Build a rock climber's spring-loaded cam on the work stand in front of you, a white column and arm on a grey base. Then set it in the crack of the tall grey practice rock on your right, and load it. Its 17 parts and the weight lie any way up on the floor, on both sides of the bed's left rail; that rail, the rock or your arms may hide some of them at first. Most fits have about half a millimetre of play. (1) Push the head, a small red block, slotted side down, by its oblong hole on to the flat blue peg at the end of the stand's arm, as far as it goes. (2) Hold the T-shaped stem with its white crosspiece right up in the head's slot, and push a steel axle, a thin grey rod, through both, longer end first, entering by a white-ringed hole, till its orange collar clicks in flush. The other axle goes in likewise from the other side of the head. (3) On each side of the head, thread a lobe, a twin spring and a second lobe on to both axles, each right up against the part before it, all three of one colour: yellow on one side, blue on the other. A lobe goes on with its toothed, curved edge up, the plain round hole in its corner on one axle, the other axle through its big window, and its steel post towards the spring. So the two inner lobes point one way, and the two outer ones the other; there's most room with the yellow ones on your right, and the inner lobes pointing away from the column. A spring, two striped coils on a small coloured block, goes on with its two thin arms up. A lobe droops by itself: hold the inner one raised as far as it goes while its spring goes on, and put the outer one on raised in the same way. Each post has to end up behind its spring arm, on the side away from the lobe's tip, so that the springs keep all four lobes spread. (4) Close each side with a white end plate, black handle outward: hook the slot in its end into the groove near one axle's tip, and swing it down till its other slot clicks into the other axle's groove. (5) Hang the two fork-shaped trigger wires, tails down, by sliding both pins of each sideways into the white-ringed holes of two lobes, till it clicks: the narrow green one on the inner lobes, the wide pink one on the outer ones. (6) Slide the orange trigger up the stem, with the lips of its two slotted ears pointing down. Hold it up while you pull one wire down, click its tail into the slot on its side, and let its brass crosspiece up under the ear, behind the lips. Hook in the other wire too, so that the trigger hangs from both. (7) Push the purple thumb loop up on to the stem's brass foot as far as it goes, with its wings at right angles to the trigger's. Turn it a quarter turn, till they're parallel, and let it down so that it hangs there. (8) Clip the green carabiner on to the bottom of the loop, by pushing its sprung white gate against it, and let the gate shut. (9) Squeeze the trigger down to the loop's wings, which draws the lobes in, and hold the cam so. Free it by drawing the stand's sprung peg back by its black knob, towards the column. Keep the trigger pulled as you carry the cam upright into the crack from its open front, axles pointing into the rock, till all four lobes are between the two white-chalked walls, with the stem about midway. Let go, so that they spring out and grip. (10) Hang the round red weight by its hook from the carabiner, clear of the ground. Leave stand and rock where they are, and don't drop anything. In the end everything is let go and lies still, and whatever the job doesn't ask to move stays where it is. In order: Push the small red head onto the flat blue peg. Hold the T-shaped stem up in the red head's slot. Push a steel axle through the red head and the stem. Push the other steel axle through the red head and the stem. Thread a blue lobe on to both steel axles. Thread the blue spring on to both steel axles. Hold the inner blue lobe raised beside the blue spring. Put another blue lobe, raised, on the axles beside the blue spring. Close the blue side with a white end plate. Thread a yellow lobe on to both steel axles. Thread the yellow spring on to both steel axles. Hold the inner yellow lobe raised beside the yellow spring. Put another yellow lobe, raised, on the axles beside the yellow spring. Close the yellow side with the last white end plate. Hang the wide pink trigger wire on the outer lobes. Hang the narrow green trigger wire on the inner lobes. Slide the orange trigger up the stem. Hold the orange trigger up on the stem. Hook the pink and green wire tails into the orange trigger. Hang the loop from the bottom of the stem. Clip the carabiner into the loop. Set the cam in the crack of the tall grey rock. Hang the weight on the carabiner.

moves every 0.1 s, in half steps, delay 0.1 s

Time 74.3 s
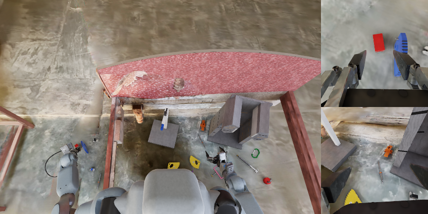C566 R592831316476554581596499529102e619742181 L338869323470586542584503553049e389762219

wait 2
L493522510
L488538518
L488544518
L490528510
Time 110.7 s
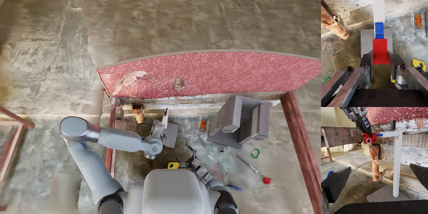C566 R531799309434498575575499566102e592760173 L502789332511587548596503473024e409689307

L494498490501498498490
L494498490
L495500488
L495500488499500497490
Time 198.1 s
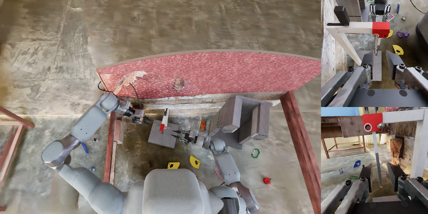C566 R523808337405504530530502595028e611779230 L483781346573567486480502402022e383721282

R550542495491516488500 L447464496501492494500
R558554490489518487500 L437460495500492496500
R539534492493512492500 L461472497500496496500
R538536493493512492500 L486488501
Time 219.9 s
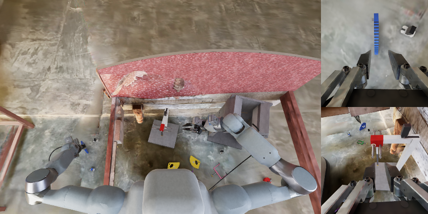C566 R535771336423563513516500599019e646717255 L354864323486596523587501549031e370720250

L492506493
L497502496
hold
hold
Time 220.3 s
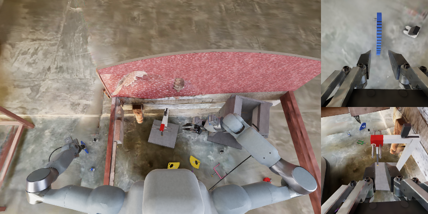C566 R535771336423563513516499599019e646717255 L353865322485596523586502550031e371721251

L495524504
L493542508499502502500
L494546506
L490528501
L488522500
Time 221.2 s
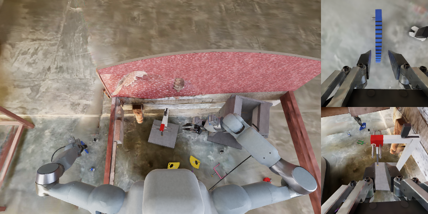C566 R535771336423563513516499599019e646717255 L352875325484596523587503549031e374729258

L496514500
L495514502
L495514502
L496510500
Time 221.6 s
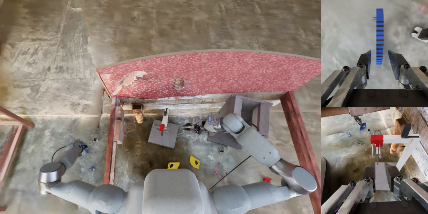C566 R535771336423563513516499599019e646717255 L351878325484596522587503549031e375731259

L496506498
hold
hold
hold
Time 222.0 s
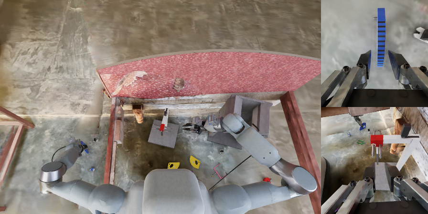C566 R535771336423563513516500599019e646717255 L351879325484596522587503550031e375732260

hold
L500500500500500500469
L500500500500500500469
L500500500500500500479
L500500500500500500491
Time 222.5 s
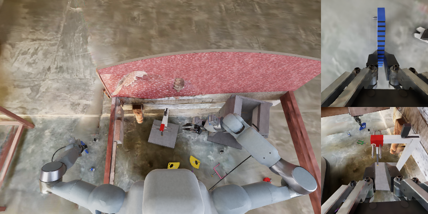C566 R535771336423563513516500599019e646717255 L351879325484596522587503550010e375732260

L500500500500500500491
L500500500500500500491
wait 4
L501484498
L501470498
L501460498
L504458500
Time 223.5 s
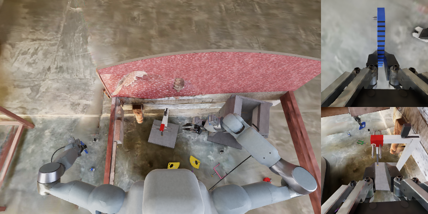C566 R535771336423563513516500599019e646717255 L351876324484596522587503550010e374730258

L505458503
L505458503
L508454502
L510450503
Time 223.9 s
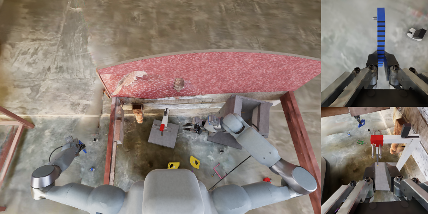C566 R535771336423563513516500599019e646717255 L351868324484596522587503550010e372724254

L520434504501504498491
L528420506
L540402510503506499491
L550394513505508498491
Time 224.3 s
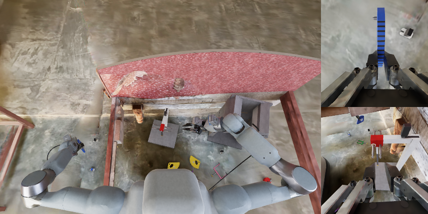C566 R535771336423563513516500599019e646717255 L353857323484596521587504549010e370717248

L554388514505508498491
L553388511503508499491
L556388514504508497491
L553388515505510498491
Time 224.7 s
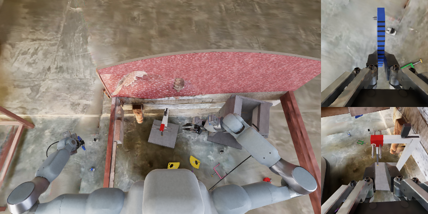C566 R535771336423563513516500599019e646717255 L363834324485596523589503545010e368708234

L552388513505510498491
L552390513505508498491
L554390514506508501491e507462467
L552388513506510501491e506460472
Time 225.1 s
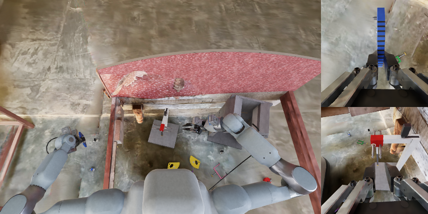C566 R535771336423563513516500599019e646717255 L372813325487596526592501540010e369703225

L554392509504512500491
L553394508506512501491
L556394510506512501491
L557396508505512503491
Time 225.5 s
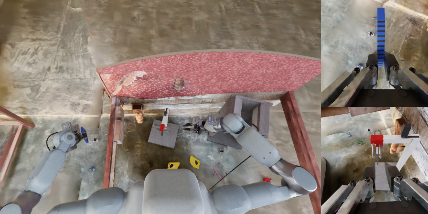C566 R535771336423563513516500599019e646717255 L383792326490595531594499534010e371693220

L560398507505514503491
L562402507505514503491e534398500
L567404507505514503491
L570410509505516503491
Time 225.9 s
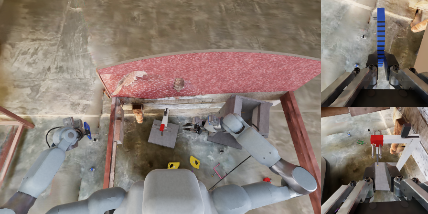C566 R535771336423563513516500599019e646717255 L393774327492594534596498528010e375677219

L579416509505516503491e542418502
L582420508506516506491
L579440506504516505491
L571456507504514505491e548428512
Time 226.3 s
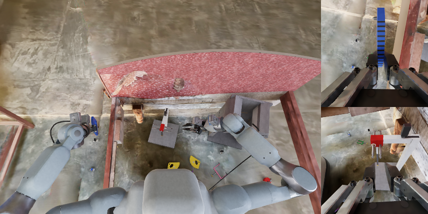C566 R535771336423563513516500599019e646717255 L408757329494592538598498519010e382663219

L565462506504512505491e561416513
L538478500503508504491
L543490501501508503491
L560490503501510503491e552442521
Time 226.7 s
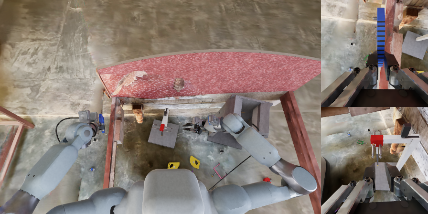C566 R535771336423563513516500599019e646717255 L421750330496591541599499511010e392650222

L575486504503512504491e568428526
L572498502502512505491
L574512502503514504491
L576516503503514504491e543462542
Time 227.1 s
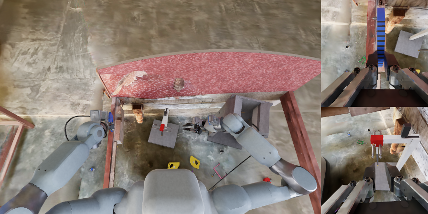C566 R535771336423563513516500599019e646717255 L435749331498590543600501504010e401641227

L546510500501508503491e543464526
L541518500501508503491
L554528502502508501491
L569538499499510502491
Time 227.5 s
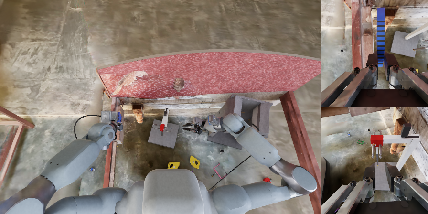C566 R535771336423563513516500599019e646717255 L445752333499589545600502498010e405636234

L545524497499508502491
L547528498500508500491
L553538504502508501491e498512570
L560550499499510502491e503514586
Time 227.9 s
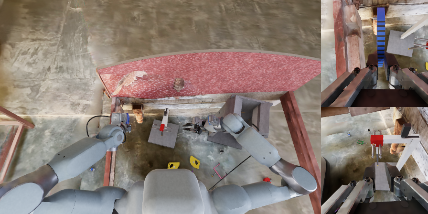C566 R535771336423563513516500599019e646717255 L455757333501589546600502493010e401640245

L540534497500508500491
L538534498502508501491
L545544502502508501491
L555558500500512500491e508532591
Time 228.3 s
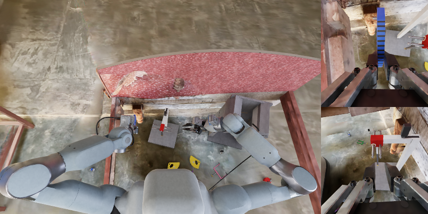C566 R535771336423563513516500599019e646717255 L462764334503588547599502490010e402642256

L535538499500508500491e485540560
L536540497501506498491
L544546503504508497491
L547558498500510500491e515542581
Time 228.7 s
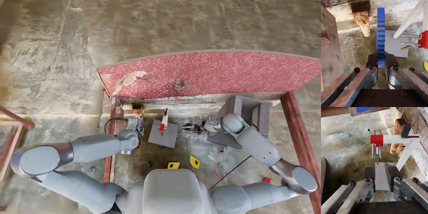C566 R535771336423563513516500599019e646717255 L471774335506587549599502484010e403648271

L531540497500508500491e496544557
L530532500501506498491
L526528503
L522528501500506500491e504534539
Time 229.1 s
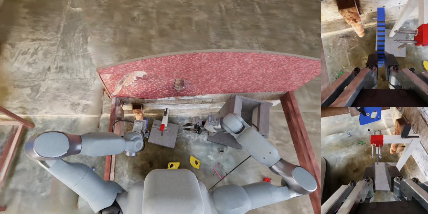C566 R535771336423563513516500599019e646717255 L478782335508587549598502480010e405654283

L519522503e493538530
L516520500501502498491
L515514501
L512512500502504501491
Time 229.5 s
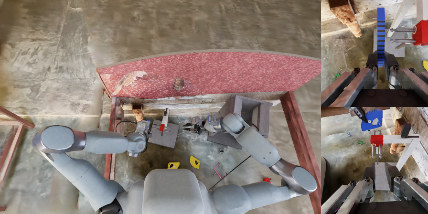C566 R535771336423563513516500599019e646717255 L481787335510587549598501478010e406660289

L512510502e494522515
L512510502e492526514
L513510500
L508506502501502498491
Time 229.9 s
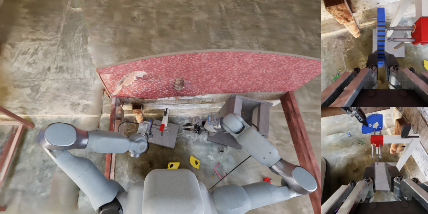C566 R535771336423563513516500599019e646717255 L482789335510586549597502477010e406663292

L505502503
hold
hold
hold
